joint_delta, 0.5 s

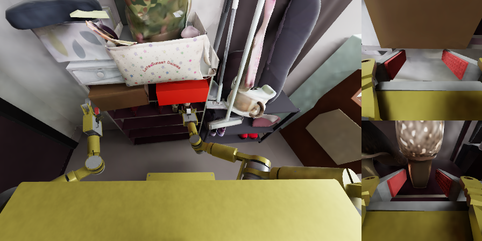R joints -74 111 -147 35 -86 -48 -68, 668 -50 -133, 94 9 -34, 9 -100 1, 60. L joints -72 -61 131 -105 92 68 -21, 538 502 63, 94 34 7, 7 0 -100, 73. Torso joints 10. Base. Camera 63 -2 596, 56 0 -83, -1 -100 0

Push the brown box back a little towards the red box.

R500500500500500500500502 L494488508504504504510499 B500500500
